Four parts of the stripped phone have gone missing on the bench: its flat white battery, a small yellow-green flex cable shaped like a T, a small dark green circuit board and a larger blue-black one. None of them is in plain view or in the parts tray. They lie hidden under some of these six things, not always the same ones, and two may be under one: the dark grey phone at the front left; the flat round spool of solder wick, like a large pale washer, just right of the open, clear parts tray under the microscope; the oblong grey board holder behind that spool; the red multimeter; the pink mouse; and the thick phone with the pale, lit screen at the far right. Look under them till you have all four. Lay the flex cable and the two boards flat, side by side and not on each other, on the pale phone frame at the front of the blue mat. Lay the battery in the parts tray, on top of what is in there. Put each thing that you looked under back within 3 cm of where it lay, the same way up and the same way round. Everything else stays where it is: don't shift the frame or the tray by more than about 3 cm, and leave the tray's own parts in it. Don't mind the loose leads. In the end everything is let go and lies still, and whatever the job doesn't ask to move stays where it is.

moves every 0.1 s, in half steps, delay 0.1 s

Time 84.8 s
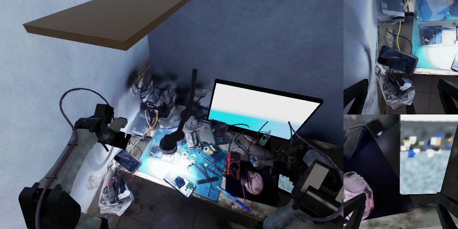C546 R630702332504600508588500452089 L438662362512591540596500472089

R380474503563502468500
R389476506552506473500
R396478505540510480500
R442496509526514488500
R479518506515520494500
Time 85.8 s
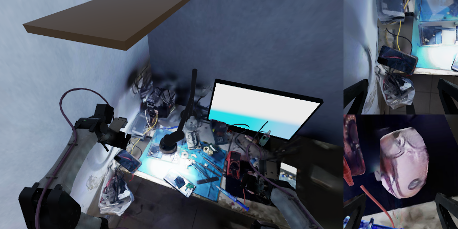C546 R598705326517592535589501454089 L438662362512591540596500472089

R511486514510504493500
R508488511508504494500
R506490508506502495500
R504494505
hold
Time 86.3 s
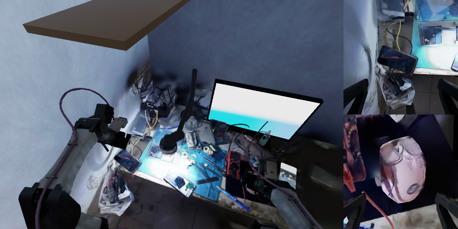C546 R599703328520590538588501452089 L438662362512591540596500472089

hold
hold
hold
R508522507
R516542515
R516550515
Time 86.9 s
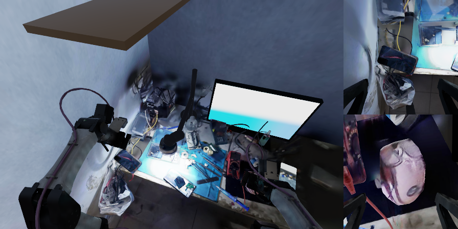C546 R600704328521590539588500452089 L438662362512591540596500472089

R512540516
R506526518506496501500
R504518519508496501500
R502524513504496502500
R500528507
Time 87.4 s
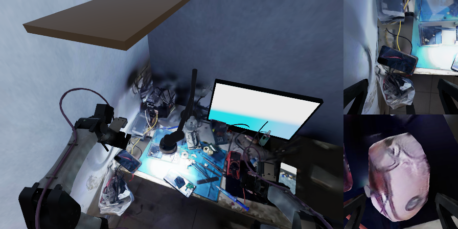C546 R601713329521590537588499452089 L438662362512591540596500472089

R499520508
R499510506
R499502506
R498502504
R498504501
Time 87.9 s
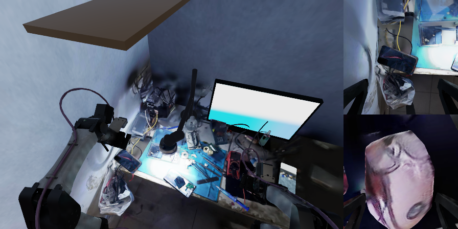C546 R602715330522590538588499452089 L438662362512591540596500472089

R497504500
R497504500
R496504498
R499504498
hold
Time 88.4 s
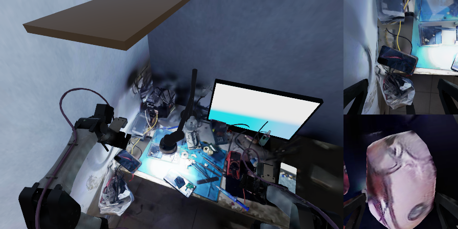C546 R601715330520590539588501453089 L438662362512591540596500472089

hold
hold
hold
R500500500500500500470
R500502500500500500470
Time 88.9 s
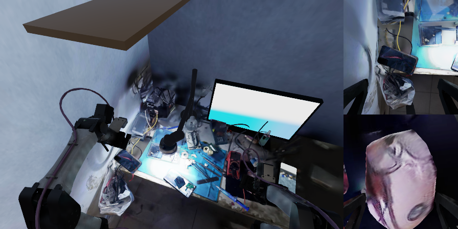C546 R601716330520590538588501453085 L438662362512591540596500472089

R500502500500500500479
R500502500500500500480
R499502498500500500480
hold
R502464496
